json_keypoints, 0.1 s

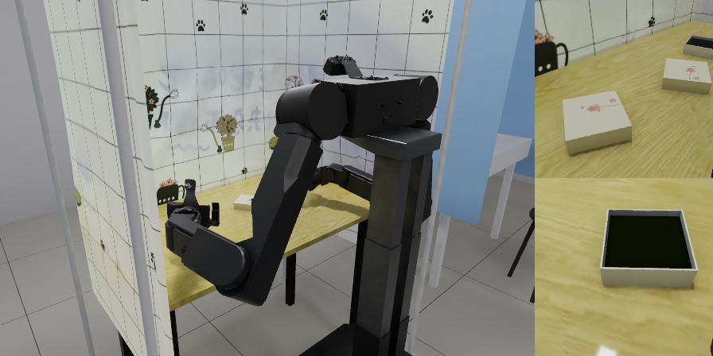R 443 -182 57, 82 33 -47, 37 -93 0, 99. L 360 298 126, 74 -65 -17, -66 -75 0, 99. Camera -562 792 598, 72 -60 -34, -64 -77 0
{"right": {"points": [344.1, -221.3, 112.8, 420.8, -126.7, 56.9, 464.6, -237.5, 56.5]}, "left": {"points": [271.5, 376.0, 147.1, 320.3, 253.0, 125.9, 399.5, 342.0, 126.3]}}

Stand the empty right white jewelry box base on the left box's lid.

{"right": {"points": [347.8, -229.2, 112.7, 427.0, -135.6, 58.2, 468.8, -248.1, 58.0]}, "left": {"points": [271.6, 376.0, 147.1, 320.2, 253.0, 125.8, 399.5, 341.9, 126.4]}}
